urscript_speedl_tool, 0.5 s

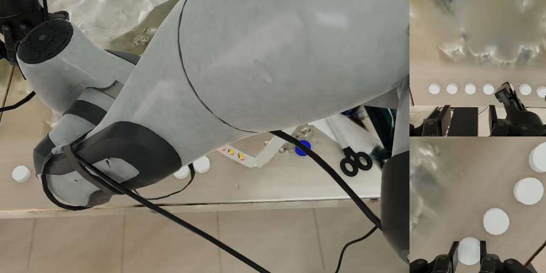R -214 684 312, 0 100 1, 61 1 -79, 29. L -308 500 398, 0 96 -26, 100 0 1, 50. Camera 700, -9 88 47, 99 10 0

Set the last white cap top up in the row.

speedl(in_tool([0.000, -0.003, 0.002, 0.01, -0.01, 0.00]), a=5) # right
rq_move(241) # right
speedl(in_tool([0.000, 0.001, 0.000, 0.00, 0.00, 0.00]), a=5) # left
rq_move(112) # left
